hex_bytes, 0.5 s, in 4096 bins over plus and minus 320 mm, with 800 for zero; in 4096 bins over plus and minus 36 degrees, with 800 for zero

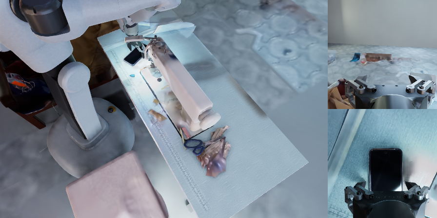R -163 943 859, 4 100 6, 79 0 -61, 96. L -305 743 1177, 72 29 63, 66 1 -75, 102. Camera 945, -1 89 46, 100 1 0

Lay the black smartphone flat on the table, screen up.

8097FA7C68078047FE37C800800800800800800000
